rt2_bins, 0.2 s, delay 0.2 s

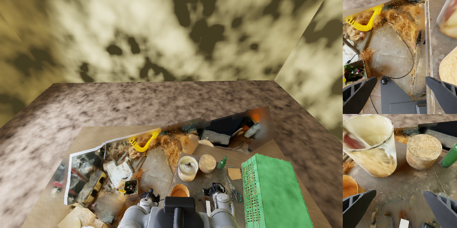R 287 -265 249, 61 14 -78, 19 -98 -3, 82. L 246 202 166, 54 -9 -83, -16 -99 0, 82. Camera -43 20 1444, 70 3 -71, 3 -100 -1

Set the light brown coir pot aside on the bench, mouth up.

0 134 145 118 134 127 117 0 128 128 128 128 128 128 0
